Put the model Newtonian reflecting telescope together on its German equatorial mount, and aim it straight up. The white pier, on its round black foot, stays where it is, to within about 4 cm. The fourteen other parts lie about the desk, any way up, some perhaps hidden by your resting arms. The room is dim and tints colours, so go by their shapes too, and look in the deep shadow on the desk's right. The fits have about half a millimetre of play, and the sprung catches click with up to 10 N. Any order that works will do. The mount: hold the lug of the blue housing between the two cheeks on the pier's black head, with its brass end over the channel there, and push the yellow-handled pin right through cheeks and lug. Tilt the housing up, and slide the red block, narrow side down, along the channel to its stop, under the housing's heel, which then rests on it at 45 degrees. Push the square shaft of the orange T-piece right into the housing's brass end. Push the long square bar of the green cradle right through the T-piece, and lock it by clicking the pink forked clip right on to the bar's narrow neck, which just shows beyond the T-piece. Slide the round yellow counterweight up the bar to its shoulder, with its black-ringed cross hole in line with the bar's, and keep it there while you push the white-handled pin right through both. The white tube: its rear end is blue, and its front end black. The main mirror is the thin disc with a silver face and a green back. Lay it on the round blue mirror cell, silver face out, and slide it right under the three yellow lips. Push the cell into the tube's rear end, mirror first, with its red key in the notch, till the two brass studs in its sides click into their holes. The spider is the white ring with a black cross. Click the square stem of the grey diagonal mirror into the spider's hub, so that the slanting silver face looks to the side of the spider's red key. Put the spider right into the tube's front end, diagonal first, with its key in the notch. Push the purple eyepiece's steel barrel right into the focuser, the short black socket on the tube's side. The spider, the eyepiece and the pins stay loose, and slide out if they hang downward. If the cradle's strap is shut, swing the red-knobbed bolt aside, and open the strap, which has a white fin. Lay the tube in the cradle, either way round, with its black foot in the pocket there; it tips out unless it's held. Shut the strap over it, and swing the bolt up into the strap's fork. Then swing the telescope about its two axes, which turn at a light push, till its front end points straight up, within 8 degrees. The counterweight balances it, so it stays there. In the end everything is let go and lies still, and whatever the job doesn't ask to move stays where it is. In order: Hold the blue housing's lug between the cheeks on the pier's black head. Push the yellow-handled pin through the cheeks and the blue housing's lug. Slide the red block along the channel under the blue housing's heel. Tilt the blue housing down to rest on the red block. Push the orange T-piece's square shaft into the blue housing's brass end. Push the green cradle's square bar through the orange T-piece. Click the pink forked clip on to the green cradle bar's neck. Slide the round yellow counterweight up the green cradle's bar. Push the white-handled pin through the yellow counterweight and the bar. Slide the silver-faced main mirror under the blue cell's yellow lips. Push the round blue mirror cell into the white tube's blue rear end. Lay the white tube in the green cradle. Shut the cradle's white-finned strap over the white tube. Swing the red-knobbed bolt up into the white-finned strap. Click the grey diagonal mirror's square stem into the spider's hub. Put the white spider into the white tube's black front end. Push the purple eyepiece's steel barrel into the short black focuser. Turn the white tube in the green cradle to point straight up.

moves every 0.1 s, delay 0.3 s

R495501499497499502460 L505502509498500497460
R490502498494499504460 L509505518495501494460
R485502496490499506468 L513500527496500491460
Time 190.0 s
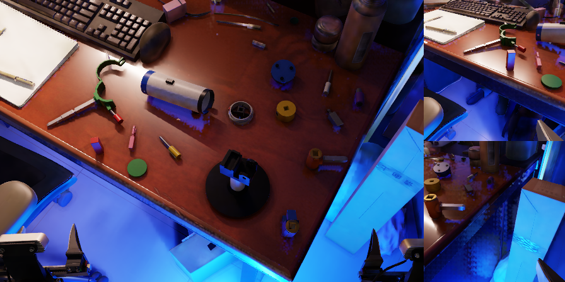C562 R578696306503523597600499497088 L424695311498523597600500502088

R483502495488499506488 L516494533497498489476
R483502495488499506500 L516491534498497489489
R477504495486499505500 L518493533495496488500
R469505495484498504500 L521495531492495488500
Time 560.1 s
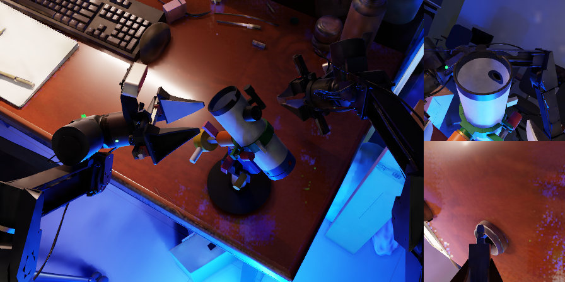C562 R533705382440571538534565431015 L494656341598479501492458410073

R485497498482511510490
R484497497482511510490
R484498497481511510490
R485497498481511509490
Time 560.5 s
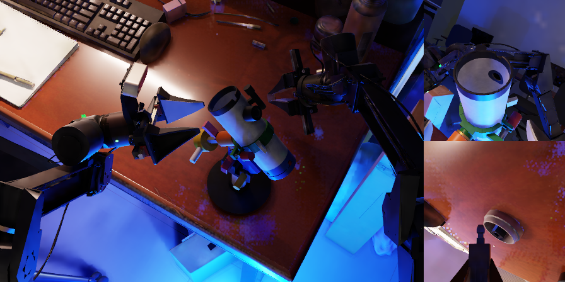C562 R527704383436569533515553416015 L494656341598479501492458410073

R485498498481510509490
R485498497481510509490
R486498496481510508490
R487498497483509507490
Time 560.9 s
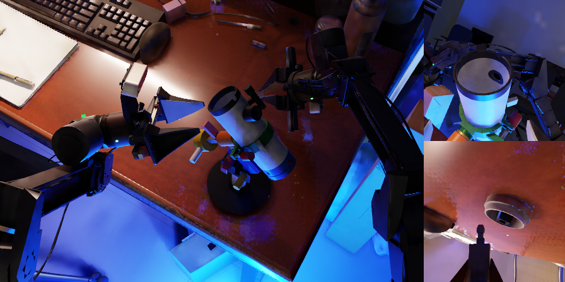C562 R521703384431567527495533406015 L494656341598479501492458410073

R490498497486507506490
R492499497488506505490
R492499497489505504490
R493499497491504503490
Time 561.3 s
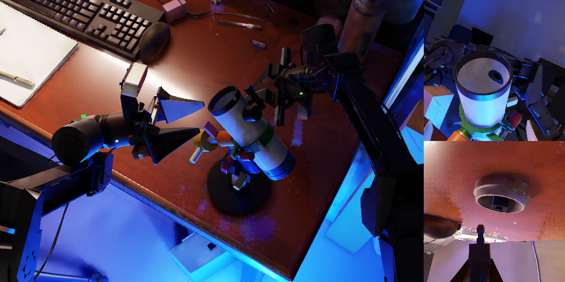C562 R516702384428565523481514403015 L494656341598479501492458410073

R495502496493502503490
R497505496494501502490
R498503497496501502490
R499501497
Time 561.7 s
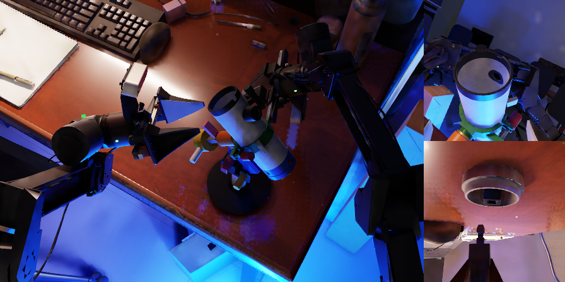C562 R514703384427565521476504403015 L494656341598479501492458410073

R499498498
R499494499
R499494498
R499494498
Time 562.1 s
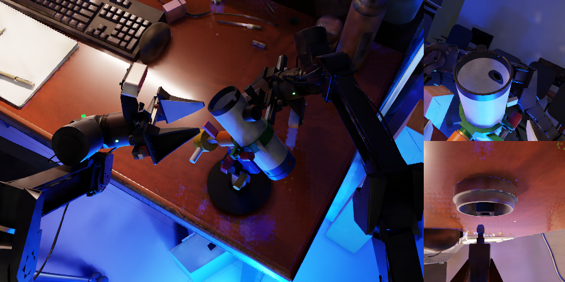C562 R514705384426565520474500403015 L494656341598479501492458410073

R499494498
R499494498
R499494498
R499494498
R499494498
R499494498
R499494498
R499494498
R499494498
R499495498
R500497498
R500500499
hold
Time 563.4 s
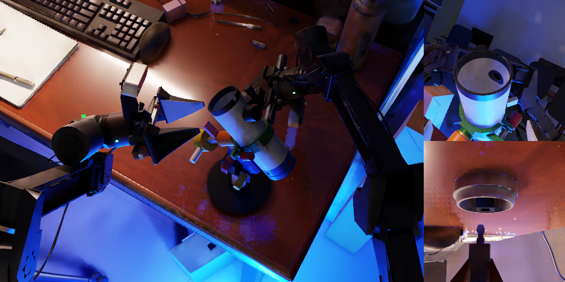C562 R513704384426564520475500403015 L494656341598479501492458410073

hold
R499501499500499499490
R498503499500498499490
R498507498
R498511496500497499490
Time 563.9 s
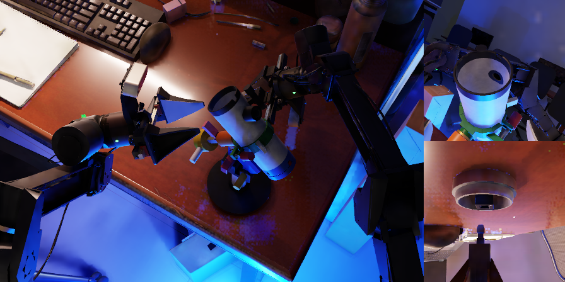C562 R513703384426564520475500403015 L494656341598479501492458410073

R499510498
R499507500
R499507500
R499507500
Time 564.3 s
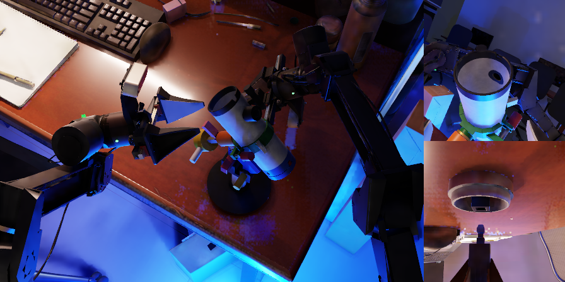C562 R513705383426564518477500403015 L494656341598479501492458410073

R499504500
R499502501
hold
hold
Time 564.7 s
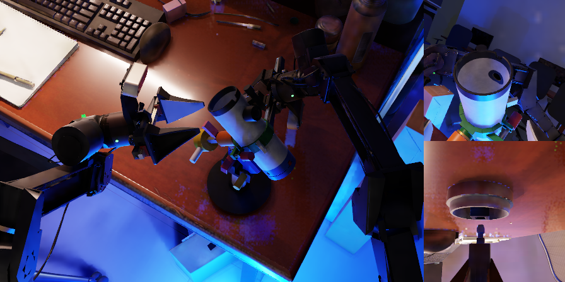C562 R513706383426564518477500403014 L494656341598479501492458410073

R500503499
R500503499
R500503500
hold
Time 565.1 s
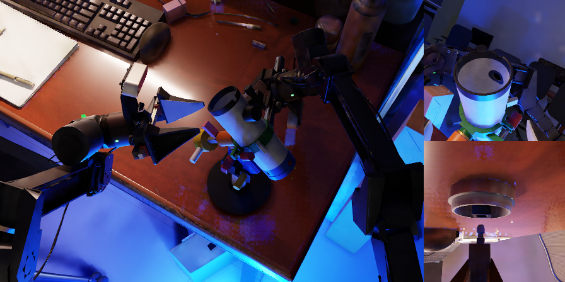C562 R513706383426564518477501403014 L494656341598479501492458410073

hold
R500502500
R500502500
R500504499
